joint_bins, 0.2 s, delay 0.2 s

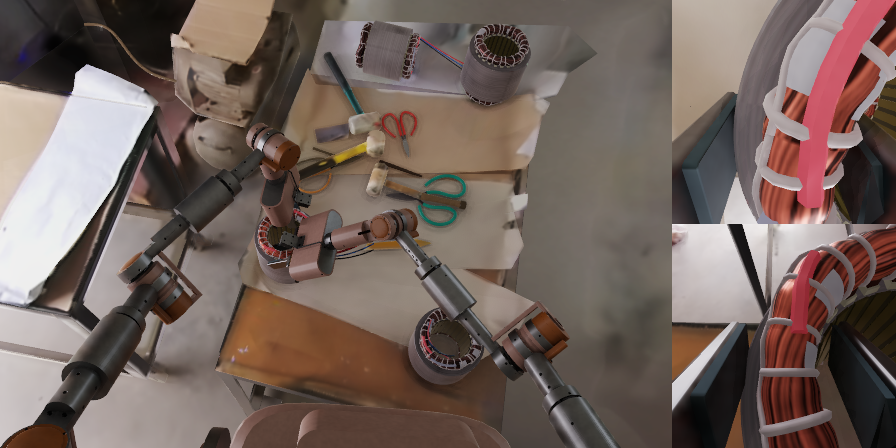R joints 151 -106 -138 -36 72 61 -52, 500 190 138, 3 74 -68, 99 -11 -7, 36. L joints -143 -92 140 -51 -47 88 56, 607 166 124, -6 -19 -98, -100 8 5, 33. Camera -12 50 1329, 45 1 -89, 7 -100 2

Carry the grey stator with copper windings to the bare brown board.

128 129 128 126 127 128 130 0 128 128 127 128 128 129 128 0
